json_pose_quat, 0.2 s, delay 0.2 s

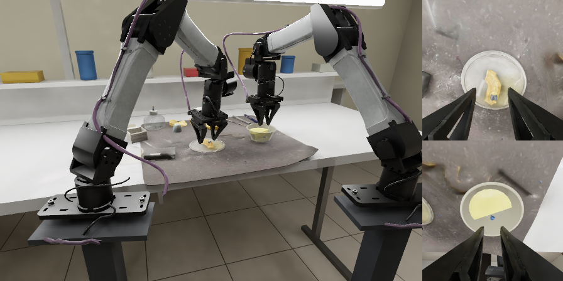R 396 -128 69, -6 -1 -100, 27 -96 0, 26. L 351 72 29, 13 10 -99, 54 -84 -1, 50. Camera -441 113 337, 93 -6 -37, -7 -100 0
{"right": {"position": [0.396, -0.128, 0.069], "rotation": [0.003, 0.990, 0.137, -0.031], "gripper": 0.026}, "left": {"position": [0.351, 0.072, 0.029], "rotation": [0.029, -0.957, -0.278, -0.077], "gripper": 0.050}}

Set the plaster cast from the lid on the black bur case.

{"right": {"gripper": 0.024}, "left": {"position": [0.352, 0.071, 0.016], "rotation": [0.021, -0.957, -0.278, -0.083]}}
